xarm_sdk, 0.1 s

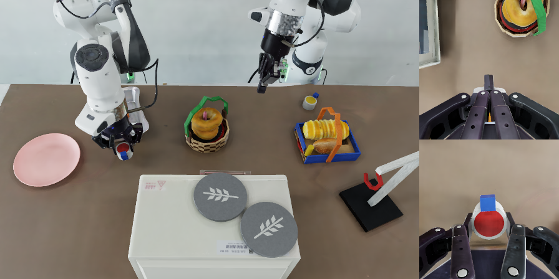R 506 -259 91, 0 2 -100, 19 -98 -2, 44. L 409 137 247, 24 -15 -96, -97 -7 -23, 1. Camera 1059 -40 887, -59 4 -80, 2 100 3
right.set_servo_cartesian([506.0, -258.5, 91.5, -178.8, -0.1, 10.9])
right.set_gripper_position(431)
left.set_servo_cartesian([409.2, 137.5, 247.0, -166.4, -9.6, -88.2])
left.set_gripper_position(5)

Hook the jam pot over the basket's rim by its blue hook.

right.set_servo_cartesian([419.9, -204.8, 112.4, -180.1, -0.4, 18.9])
right.set_gripper_position(44)
left.set_servo_cartesian([409.2, 137.5, 247.0, -166.4, -9.7, -88.2])
left.set_gripper_position(0)
